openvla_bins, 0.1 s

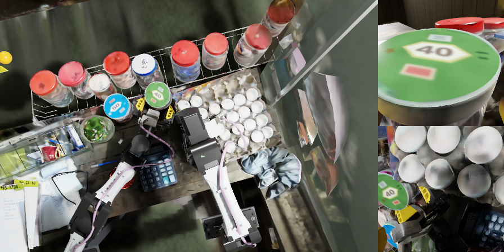R 4 11 1004, -17 -24 96, 41 86 29, 93. L -119 -82 1167, 31 -94 17, 95 31 -1, 94. Camera 1235, 0 -5 -100

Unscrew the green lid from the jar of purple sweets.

128 128 128 128 128 128 254 128 127 128 128 128 128 255
